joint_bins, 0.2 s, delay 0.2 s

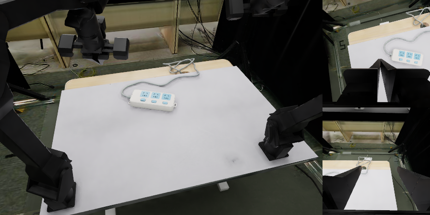R joints 0 69 74 -44 0 1, 351 -310 284, 78 0 -63, -1 -100 -1, 86. L joints -29 88 83 -64 -10 -14, 317 168 194, 40 -3 -92, -22 -97 -6, 0. Camera -238 104 535, 67 -16 -72, -23 -97 0

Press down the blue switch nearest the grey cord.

128 128 128 128 128 128 255 115 157 143 120 137 123 0
